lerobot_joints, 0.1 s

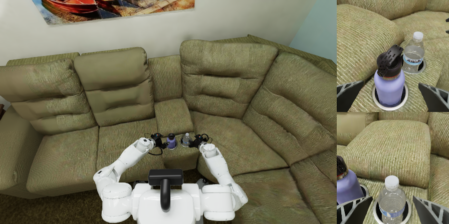R joints -80 -59 63 -76 29 18 12, 513 -175 166, 71 38 -59, 43 -90 -7, 57. L joints 60 -57 -31 -73 -40 18 -13, 505 37 175, 50 -59 -63, -74 -68 5, 72. Camera -103 -27 1456, 56 3 -83, 1 -100 -3
{"right_j1.pos": -80.4, "right_j2.pos": -59.3, "right_j3.pos": 63.3, "right_j4.pos": -75.8, "right_j5.pos": 29.2, "right_j6.pos": 18.5, "right_j7.pos": 11.5, "right_grip.pos": 70, "left_j1.pos": 59.7, "left_j2.pos": -57.2, "left_j3.pos": -30.6, "left_j4.pos": -73.2, "left_j5.pos": -40.2, "left_j6.pos": 17.9, "left_j7.pos": -12.9, "left_grip.pos": 90}

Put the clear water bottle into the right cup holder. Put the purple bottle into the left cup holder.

{"right_j1.pos": -82.6, "right_j2.pos": -57.8, "right_j3.pos": 64.2, "right_j4.pos": -78.7, "right_j5.pos": 29.8, "right_j6.pos": 19.2, "right_j7.pos": 11.1, "right_grip.pos": 70, "left_j1.pos": 60.6, "left_j2.pos": -55.0, "left_j3.pos": -31.1, "left_j4.pos": -75.8, "left_j5.pos": -40.7, "left_j6.pos": 18.6, "left_j7.pos": -12.4, "left_grip.pos": 90}
